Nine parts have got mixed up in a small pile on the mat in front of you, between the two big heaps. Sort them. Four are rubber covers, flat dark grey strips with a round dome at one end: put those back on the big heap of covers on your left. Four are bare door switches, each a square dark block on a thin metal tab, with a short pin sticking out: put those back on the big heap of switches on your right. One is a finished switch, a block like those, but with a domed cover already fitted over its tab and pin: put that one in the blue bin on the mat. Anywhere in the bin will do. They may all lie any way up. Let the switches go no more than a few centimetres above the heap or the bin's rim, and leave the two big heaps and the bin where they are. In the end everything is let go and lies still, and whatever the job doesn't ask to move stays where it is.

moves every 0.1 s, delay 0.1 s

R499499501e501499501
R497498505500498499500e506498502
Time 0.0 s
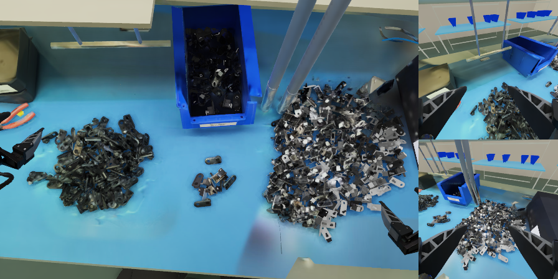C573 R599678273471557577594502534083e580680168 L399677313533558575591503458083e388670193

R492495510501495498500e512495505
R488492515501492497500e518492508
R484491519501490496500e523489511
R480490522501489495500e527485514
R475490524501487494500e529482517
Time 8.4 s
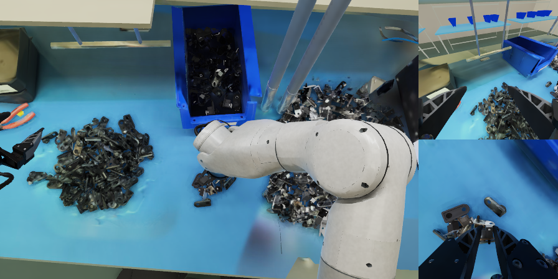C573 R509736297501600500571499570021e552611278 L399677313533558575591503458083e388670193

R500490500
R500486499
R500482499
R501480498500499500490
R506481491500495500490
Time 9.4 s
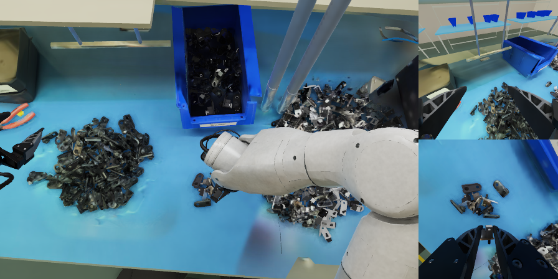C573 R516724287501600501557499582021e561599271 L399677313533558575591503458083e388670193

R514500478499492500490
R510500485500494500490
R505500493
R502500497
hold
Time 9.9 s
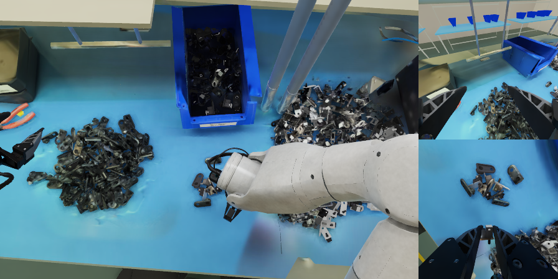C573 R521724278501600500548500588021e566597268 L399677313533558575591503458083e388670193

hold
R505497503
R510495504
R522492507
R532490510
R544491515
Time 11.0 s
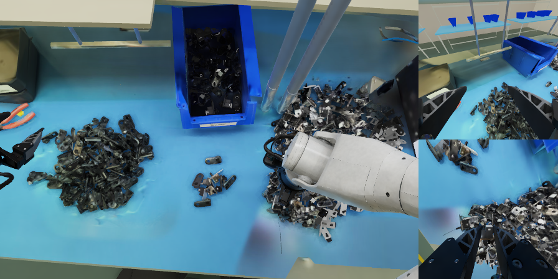C573 R551720287500600500546500589021e585594254 L399677313533558575591503458083e388670193

R558499521
R554499519
R545503516
R537507513
R523514507
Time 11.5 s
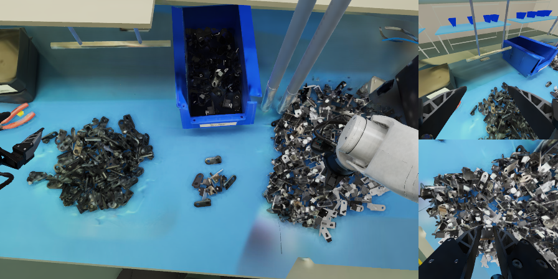C573 R579719296500600501547499588021e591594249 L399677313533558575591503458083e388670193

R514518503
R506515501
R502510501
R500504501500500500516
R500502500500500500516
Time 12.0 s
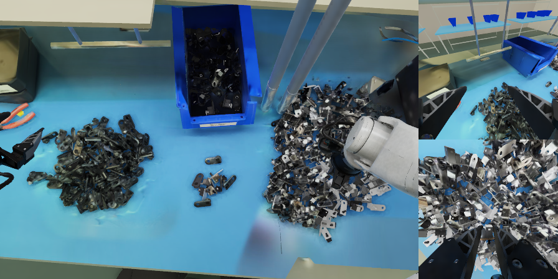C573 R586726298501600500548499588023e592599252 L399677313533558575591503458083e388670193

R500501501500500500511
hold
hold
hold
R500495500
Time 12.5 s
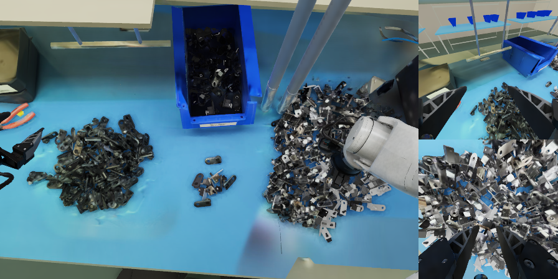C573 R586726298501600500548499588035e592598252 L399677313533558575591503458083e388670193

R500490500
R500484500
R500481500
R500486500
R501493500
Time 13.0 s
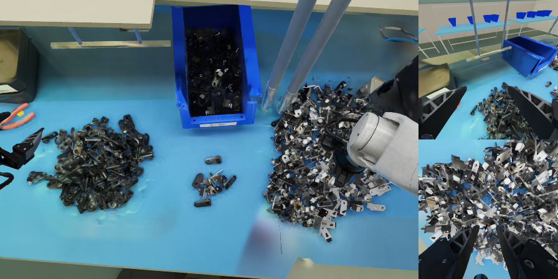C573 R585720298500600501548499588035e592595249 L399677313533558575591503458083e388670193

R501498499
hold
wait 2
L502499501e499499501
L507497504500503501500e495495504
L515495508500506503500e490490509
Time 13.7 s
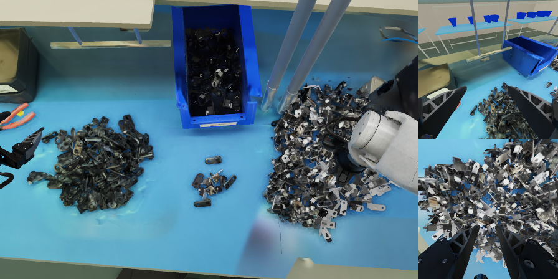C573 R585719298500600500548499588035e591594249 L399676313533558575590503457083e388669194

L522494511499508504500e486485513
L529493514499510505500e483480517
L536493515499512506500e482475521
L542494514498514506500e481471525
L548497512497516507500e482467530
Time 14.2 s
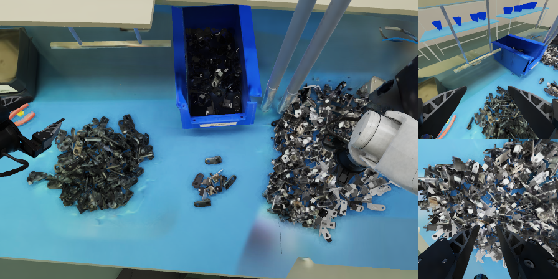C573 R586719298501600500548499588035e591594249 L414672319541561568581509442083e381660203

L552501509496517508500e484463534
L555505505495517509500e487459537
L556509501494517510500e491456540
L555515496493517510500e496454543
L553520491492516510500e502453544
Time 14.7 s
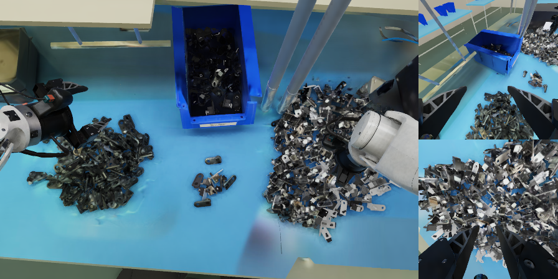C573 R586719298501600500548499588036e591594249 L441674322548573549558515420083e375639222

L550524486491515511500e509453545
L544527482491515512500e515452545
L538530479491514513500e521455544
L531533476490512514500e526459542
L524534473490510514500e531462539
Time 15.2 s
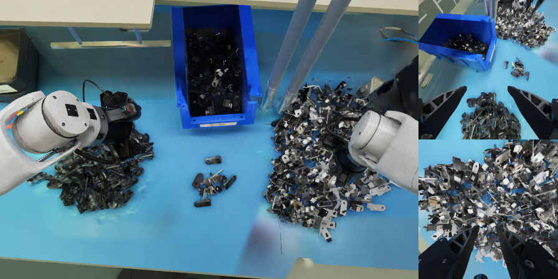C573 R586719298501600500548499588036e591594249 L464687313540588524533511406083e383615244

L517534473491509514500e535465535
L511533473492508514500e537469532
L505531475493507513500e538473528
L500528477493506513500e538478524
L496524480495505513500e536482521
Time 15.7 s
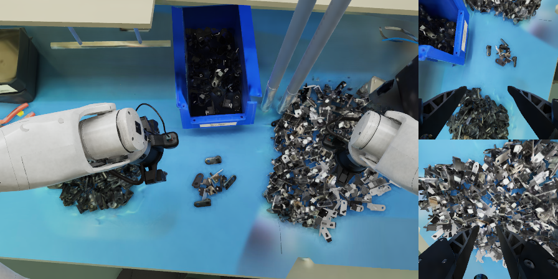C573 R586719298501600500548499588036e591594249 L471702300522597508518504402083e399600259

L495521483496504511500e533486517
L494517485497503509500e529489513
L493514488498502508500e524492510
L495510491498501506500e518495507
L497506494498501503500e511497504
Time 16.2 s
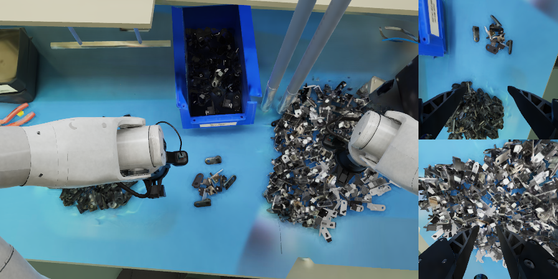C573 R586719298501600500548499588036e591594249 L468712292502600501511501401083e416592267

L498502498e504499501
hold
hold
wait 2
L505500501501498500500
L511500501501495500500
